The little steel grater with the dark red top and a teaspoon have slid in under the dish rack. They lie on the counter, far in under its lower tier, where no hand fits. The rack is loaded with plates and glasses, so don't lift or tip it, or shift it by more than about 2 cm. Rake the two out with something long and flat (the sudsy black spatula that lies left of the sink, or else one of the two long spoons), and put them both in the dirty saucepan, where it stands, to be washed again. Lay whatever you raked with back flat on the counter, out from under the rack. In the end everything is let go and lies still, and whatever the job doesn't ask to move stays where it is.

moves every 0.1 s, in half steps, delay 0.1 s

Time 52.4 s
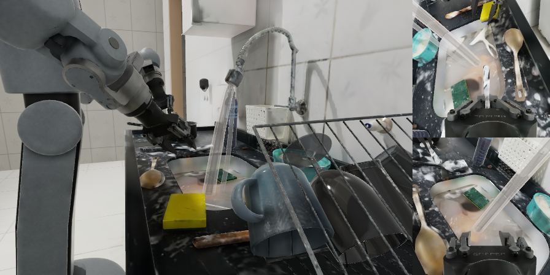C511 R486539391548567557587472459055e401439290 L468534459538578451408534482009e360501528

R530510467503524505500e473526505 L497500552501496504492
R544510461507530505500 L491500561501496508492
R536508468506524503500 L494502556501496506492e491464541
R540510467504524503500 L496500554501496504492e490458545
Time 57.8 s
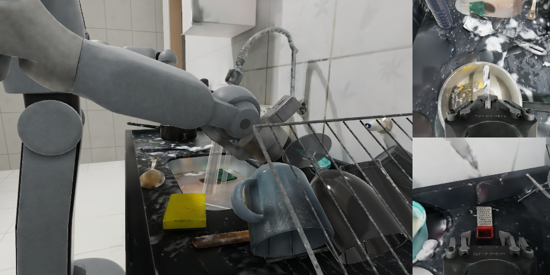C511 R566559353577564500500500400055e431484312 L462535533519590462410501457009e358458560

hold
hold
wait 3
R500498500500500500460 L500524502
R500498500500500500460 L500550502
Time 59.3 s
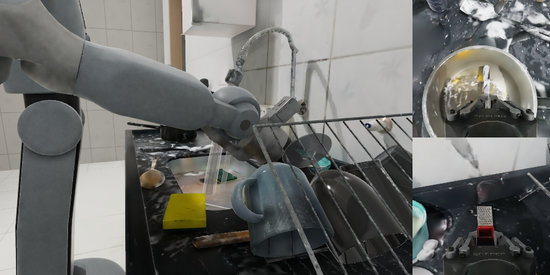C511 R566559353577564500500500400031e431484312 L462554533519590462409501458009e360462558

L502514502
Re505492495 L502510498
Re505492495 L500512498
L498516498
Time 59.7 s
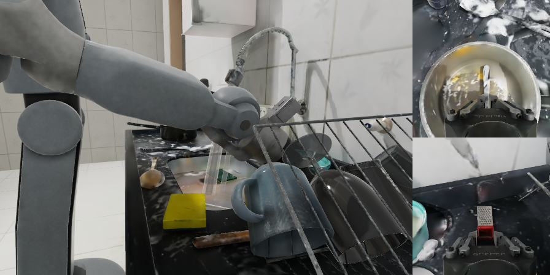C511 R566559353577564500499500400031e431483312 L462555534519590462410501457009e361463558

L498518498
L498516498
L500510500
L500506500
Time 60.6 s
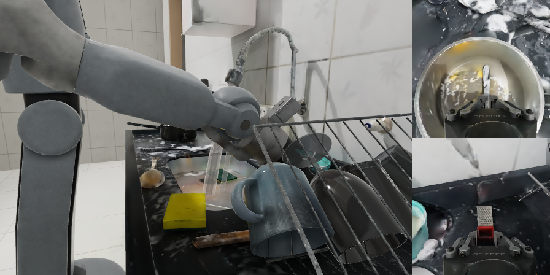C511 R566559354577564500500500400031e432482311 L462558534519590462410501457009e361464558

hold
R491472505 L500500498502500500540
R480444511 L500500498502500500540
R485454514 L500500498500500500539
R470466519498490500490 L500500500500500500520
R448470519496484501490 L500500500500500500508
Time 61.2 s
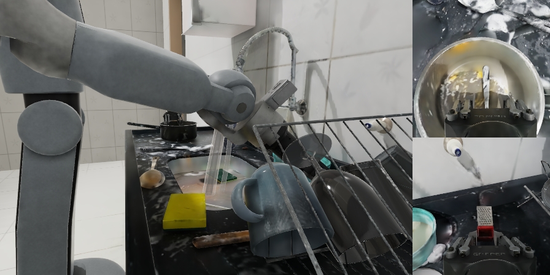C511 R563551355577563500500500400031e430479308 L462558534519591463409501457049e361464558

R439462524496482501490
R434472527494478499490 L500482502
R428484528494476499490 L500464502
R422494525492474501490 L502452502
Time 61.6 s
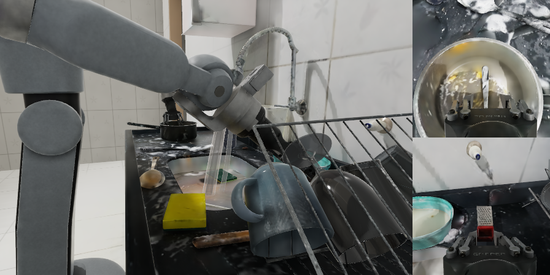C511 R552545359577563508513497401031e426467300 L462557534519591462410501457053e361463558

R424494525492474501490 L504440503
R424494525491474503490 L502430502
R426496525491474503490 L504426503
R426494525492474501490e477452484 L503428496
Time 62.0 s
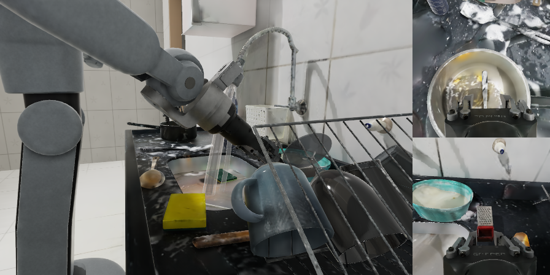C511 R538543364575564518530491405031e423453294 L461546534519591462410501457053e359459559

R424496525492474501490e460470487 L502428490
R425498523494476501490 L502428490
R425498523494476501490 L504448466499504494500e490472508
R424496525493476503490 L504468444500506490500e487478506
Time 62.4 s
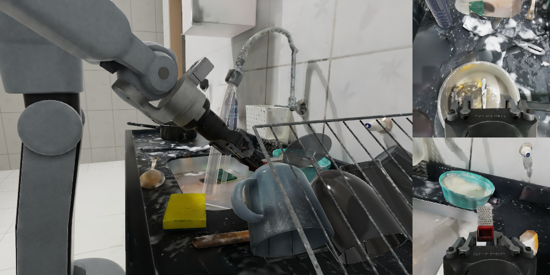C511 R524542369571564528547485413031e417446291 L462532532520590462410502457053e358455561

R431496524494478501490 L497482435499508492500
R435494525494476499490 L500486429499508492500
R432494527494476501490 L501492427499508492500
R439494526494478501490 L500494429497508491500
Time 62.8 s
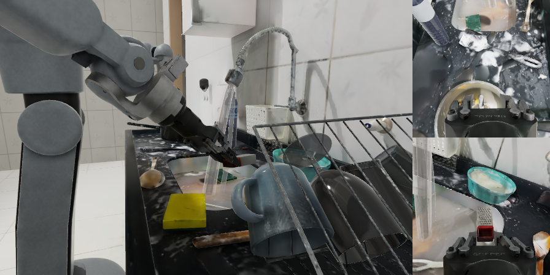C511 R511541374566566536561481424031e409442290 L462529520523589461408507461053e356453561

R442494528494476499490 L500496429498508489500
R442494530494474499490 L501496427500508490500
R444494529494478499490 L499494427499508492500
R450494532494478497490 L499494425499508492500
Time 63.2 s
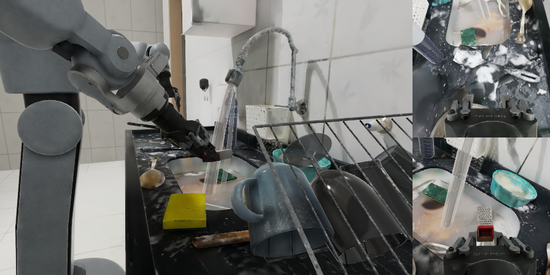C511 R499540380559567544574477436031e405438290 L463528506527587459407513466053e355454561

R449494536494474497490 L499498425500508490500
R452494532496476499490 L499498427497508491500
R457494535496476497490e494494499 L497498428497508491500
R458494539494474497490 L500496429500506490500
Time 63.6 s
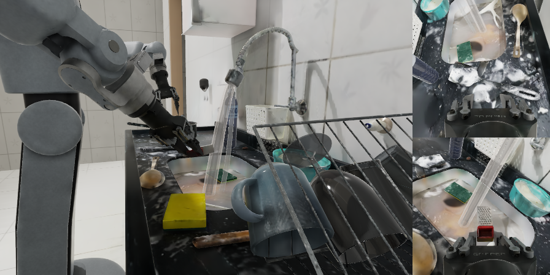C511 R490539387553568551583473451031e404435289 L464527492531585457407519470053e357458560

R461494538494476497490 L497496428499508492500
R464494540497476495490 L497496426499508492500
R466496545497474495490 L501498427499508492500
R468496543496476497490 L499498427497508491500
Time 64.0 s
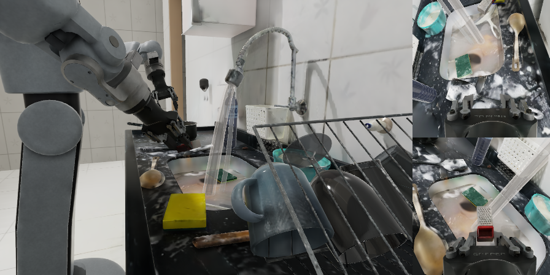C511 R482537396545568558589467469031e407435289 L464527476535582455407526475053e361462558

R470496545496476497490e526506501 L500496431497506491500
R472496546495474495490e534506502 L498498429499508492500
R476494544497476495490 L498496429499508492500
R474494546497474495490 L498496429499506492500
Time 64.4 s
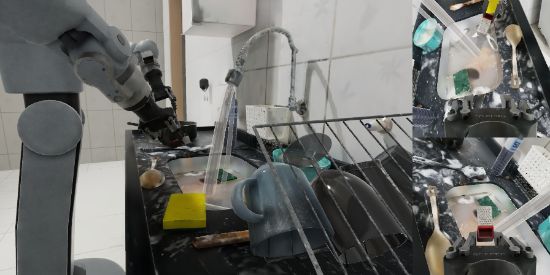C511 R478537404537568563592464484031e414435290 L465526463537580453407531478053e366467556

R473496548495474495490 L499496427500508490500
R475494546497476495490 L497496428497508491500e525540476
R476494542497476495490 L498498431497506491500e525542472
R477496541497476495490 L500500429499506492500
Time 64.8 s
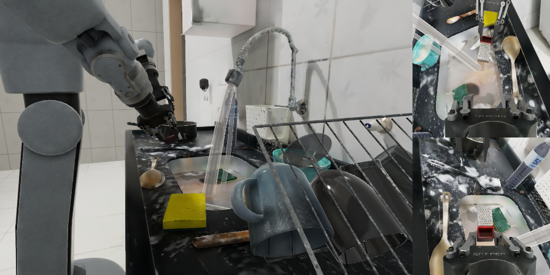C511 R473536413529569567592461501031e425433291 L465526449540577451409537482053e372474551

R479496537497480495490 L500500431499508492500
R488498520498490498490 L506510434499506494500
R495500507 L511518441499504494500
L506518456e487588425
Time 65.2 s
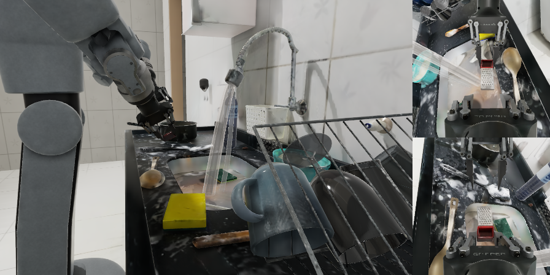C511 R470535418523569568590459511031e433432293 L466527435543574448410542487053e376483544

L509518473e485570434
L512520476
L514518488
L510518492
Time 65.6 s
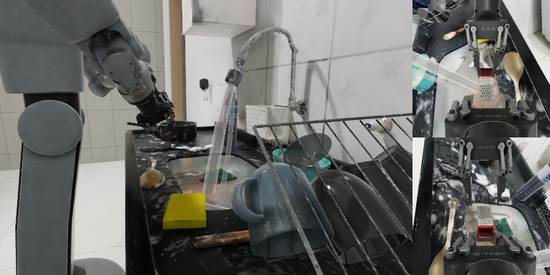C511 R470535418523569568590459511031e433432293 L468530429543573447411543487053e376495534

L510518492e494524475
L508518491e491528468
L505510493
L507508497
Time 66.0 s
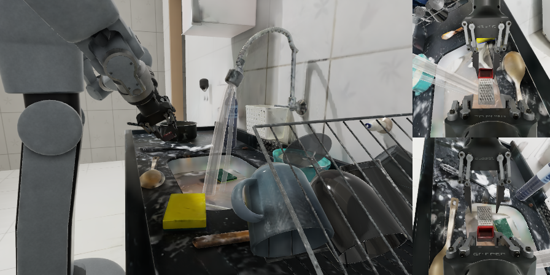C511 R470535418523569568590459511031e433432293 L469533427543574448411543487053e375499529

L507508497
L507510497e488520474
L505512495e486526467
L505512493
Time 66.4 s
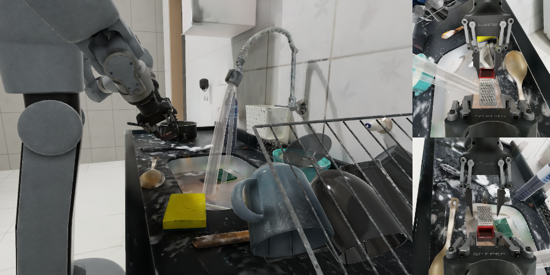C511 R470535418523569568590459511031e433432293 L470535426543574448411543487053e375501526

L506508499
L504504501
Le492508488
Le492508488
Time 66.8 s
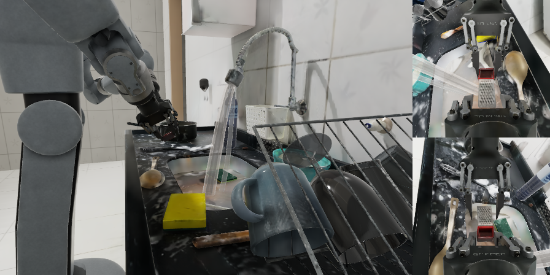C511 R470535418523569568590459511031e433432293 L471536425543574448411543487053e374503524

hold
L501500504
hold
hold
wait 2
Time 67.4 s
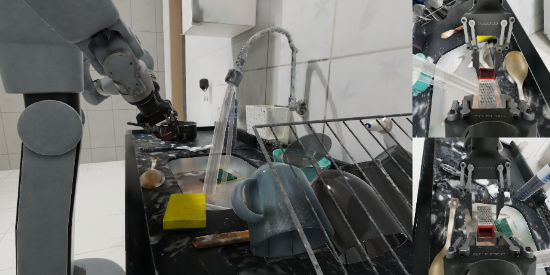C511 R470535418523569568590459511031e433432293 L471536425543574448411543486053e373504523

hold
hold
L498500500500500500460
L498500500500500500460
L500500498500500500460
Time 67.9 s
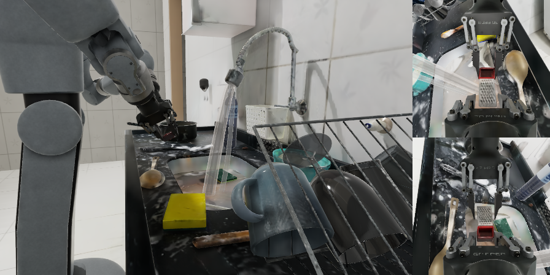C511 R470535418523569568590459511031e433432293 L471536425543574448411543487038e373504523

L500500500500500500470
L500498500500500500470
L500498500500500500470
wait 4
R500500500500500500520
R500500500500500500520
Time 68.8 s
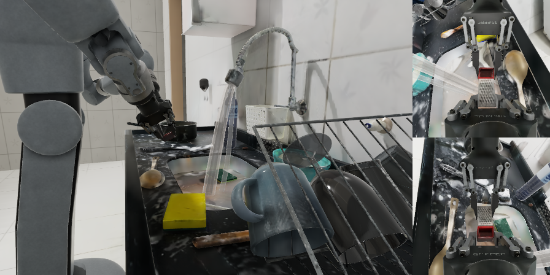C511 R470535418523569568590459511031e433432293 L471536425543574448410542487031e373504523

R500500500500500500517
R500500500500500500506
hold
hold
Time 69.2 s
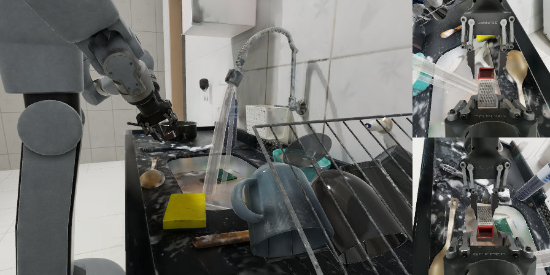C511 R470535418523569568590459511049e432433293 L471536425543574448410542487031e373503523

hold
R498494487 L502498525
R498488475 L501498551502498502490
R503482470 L501498573503494505490
R503482470 L498494571501494506490e466498508
R501482470 L499494573501496504490e463500504
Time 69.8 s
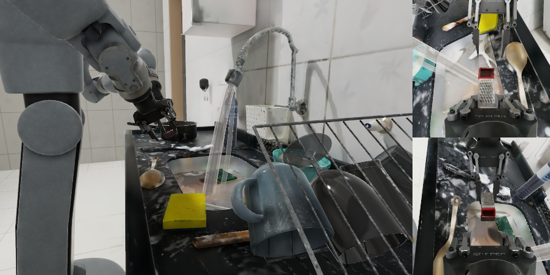C511 R469533414522570568590459512049e422434291 L471536436542575450410540485031e370501527

R501482470 L498496571501496504490
R501484472 L499496575501494506490
R501486472 L499496575501494506490
R501490482 L499500549
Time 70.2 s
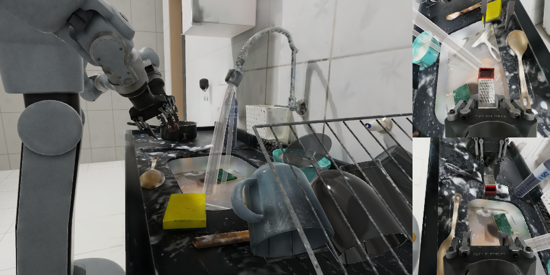C511 R468530408522569568591459512049e409434289 L471534450541577451409537482031e364499530

R502492486e463510502 L499502549502498502490
R500492486e461510501 L498500559501498504490e483488515
R505490485 L502500582503494507490e482480521
R504492489 L499502549501496504490
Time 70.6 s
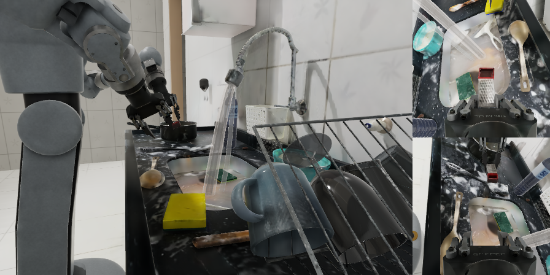C511 R468529405522569569591459512049e401435289 L471533464540579453408535480031e361495535

R503496494 L499502551501496504490
L497498560501496504490
L502500582503494507490
L501500549e493472527
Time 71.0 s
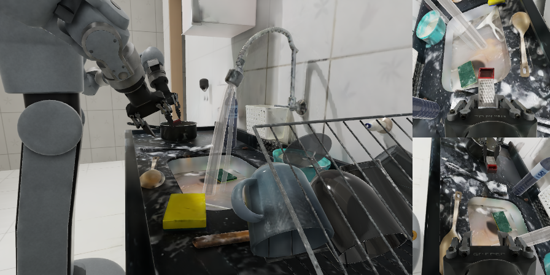C511 R468528404523569568591459511049e400435290 L470533473539580455408532479031e359492538

Re489510502 L503500551502496502490e492466531
Re489510502 L499500563501496504490
L500500579501494506490
L501498553501496504490
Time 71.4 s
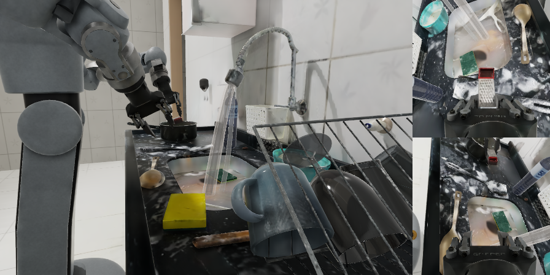C511 R468528404523569568590459511049e398436290 L470532487537582456407529476031e357485544

L501500553501496504490e493468525
L499498561501496504490e493460529
L501500584503492505490
L501500549
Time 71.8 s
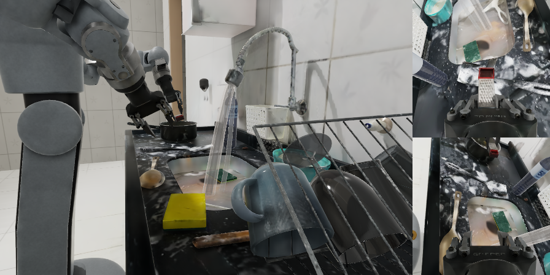C511 R468528404523569568590459511049e398436290 L470531497536583458407527474031e356480548

L501500551501496504490
L499500563501496506490e500464522
L501500584503492507490e499454528
L500502557503494505490
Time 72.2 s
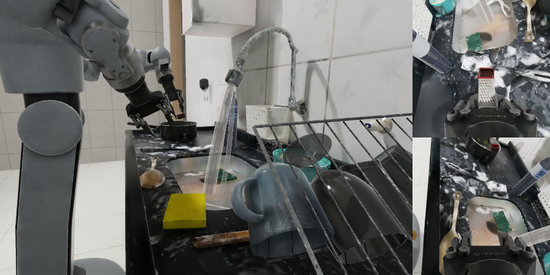C511 R468528404523569568590459511049e398436290 L470531508535584459407524471031e355476551

L499506549503494507490
L496506558502492511490
L500506579502490511490e511468518
L498506555503494507490e507466518
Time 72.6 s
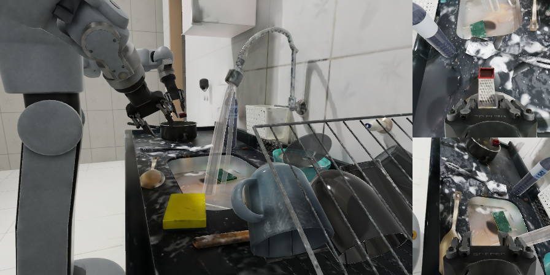C511 R468528404523569568590459511049e398436290 L470531519532587462408520467031e356471554

L498514555504490511490
L498522559503486515490
L499526575505484517490
L497548548502490513490e519488505
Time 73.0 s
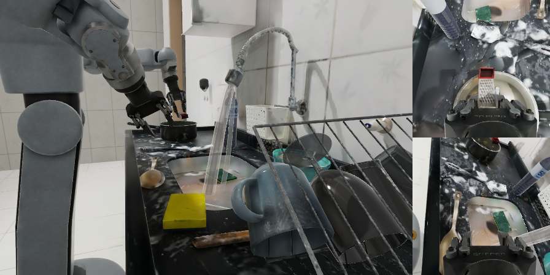C511 R468528404523569568590459511049e398436290 L470534533527591468409512460031e359467556

L500568522499494506490e510496502
L494576513
L496550509
L497542504
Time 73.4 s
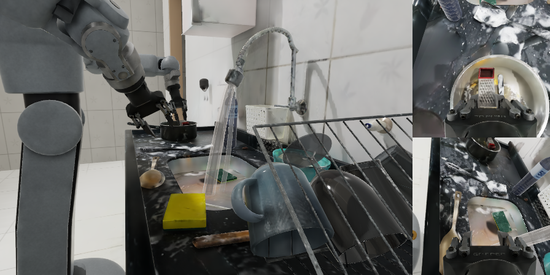C511 R468528404523569568590459511049e398436290 L470544536525591468410510458031e361467556

L498540502
L496540499e504498501
L496534501e504494503
L497524506
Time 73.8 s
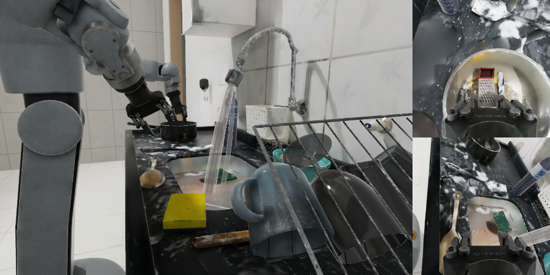C511 R468528404523569568590459511049e398436290 L470552536525591468410510458031e362469555

L497516506
L498516502
L498518500
L496520499
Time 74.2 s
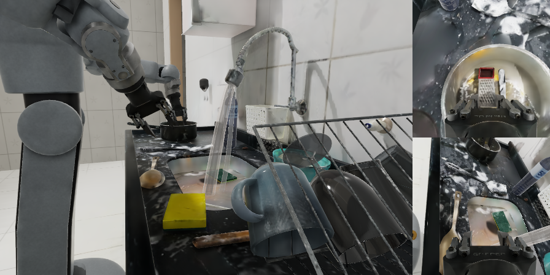C511 R468528404523569568590459511049e398436290 L470554537525591468410510458031e362469555

L498518502
L498518502
L498512500
L496508501e501492504
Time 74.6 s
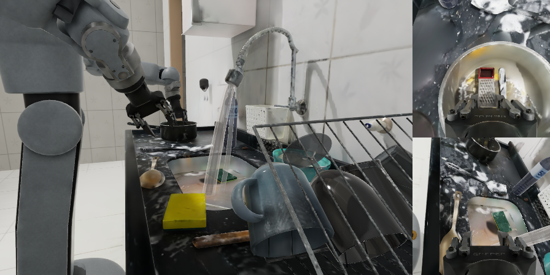C511 R468528404523569568590459511049e398436290 L470556537525591468410510458031e363469555

L496506501e501492504
L497504504
hold
hold
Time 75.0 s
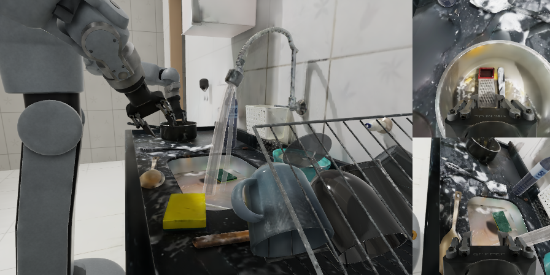C511 R468528404523569568590459511049e398436290 L470557536525591468410510458031e363469555

L500502502502500500514
L500502500502500500513
L500500500500500500511
hold
hold
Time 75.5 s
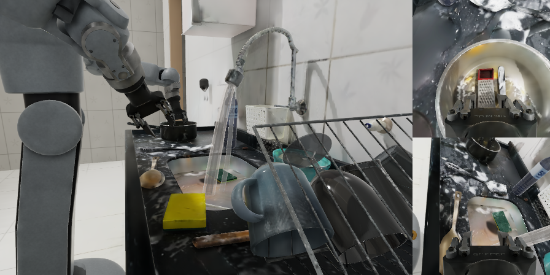C511 R468528404523569568590459511049e398436290 L470558537525592468410510458042e363468555

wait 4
L497470504
L495438507
L496404511
L496390509
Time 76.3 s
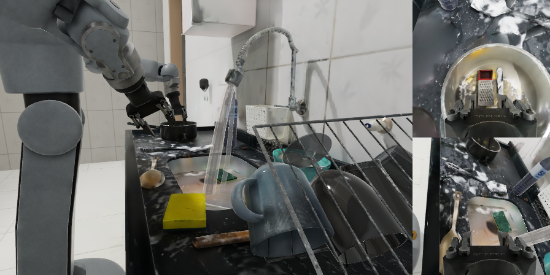C511 R468528404523569568590459511049e398436290 L468547538524592468410509457042e361465557

L497402508
L497424506
L498462502
L500486500e499486504
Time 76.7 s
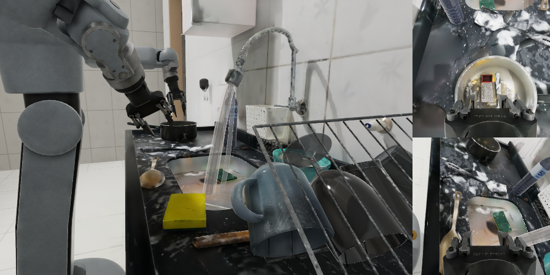C511 R468528404523569568590459511049e398436290 L468533539525592468410510458042e359459559

Le501490504
hold
hold
hold
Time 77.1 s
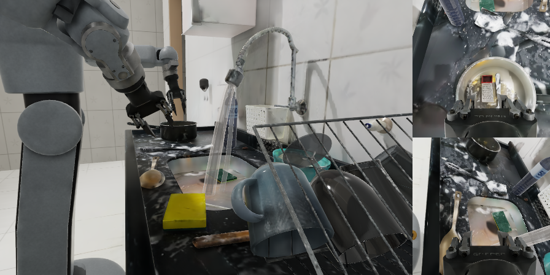C511 R468528404523569568590459511049e398436290 L468532539525592468410510458042e359458560

hold
hold
hold
hold
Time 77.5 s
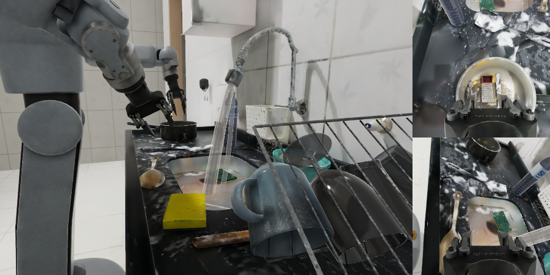C511 R468528404523569568590459511049e398436290 L468532539525592468410510458042e359458560

hold
hold
hold
hold
